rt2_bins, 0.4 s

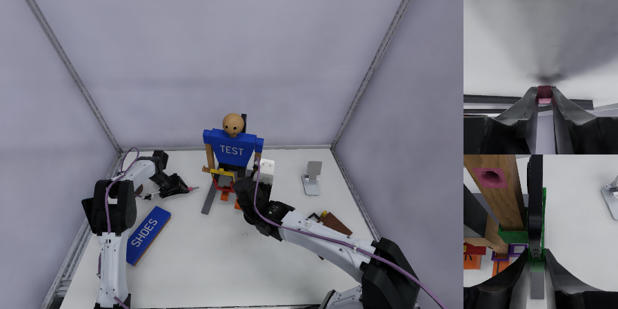R 367 -124 216, 92 -25 -30, -26 -97 0, 16. L 490 189 18, 10 -33 -94, 97 25 1, 13. Camera -79 -18 836, 69 -1 -72, -2 -100 0

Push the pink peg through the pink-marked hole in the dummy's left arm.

0 128 128 161 128 128 128 255 92 124 148 130 102 88 255
